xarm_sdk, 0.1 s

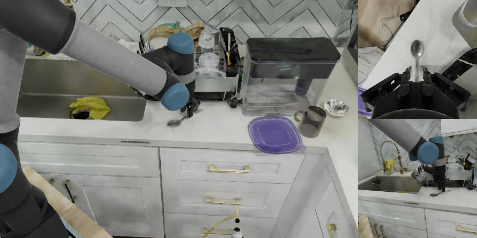R 599 -96 40, 9 -2 -100, 17 99 0, 31. Camera -26 -618 796, 53 48 -70, 67 -75 0
arm.set_servo_cartesian([598.8, -96.0, 39.8, -179.8, 5.3, 170.4])
arm.set_gripper_position(312)

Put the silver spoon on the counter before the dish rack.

arm.set_servo_cartesian([596.1, -95.8, 26.7, -179.6, 4.9, 170.0])
